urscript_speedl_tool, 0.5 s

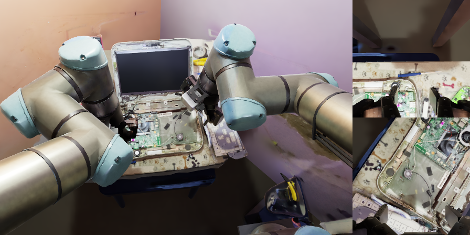R 111 656 354, -11 99 4, -66 -10 74, 88. L -114 655 244, 8 98 -18, -99 7 -11, 50. Camera 767, 7 89 45, 100 -8 0

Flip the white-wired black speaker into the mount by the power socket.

speedl(in_tool([0.080, -0.022, 0.087, 0.11, -0.03, 0.26]), a=5) # right
rq_move(0) # right
speedl(in_tool([0.000, 0.000, 0.000, 0.00, 0.00, 0.00]), a=5) # left
rq_move(109) # left
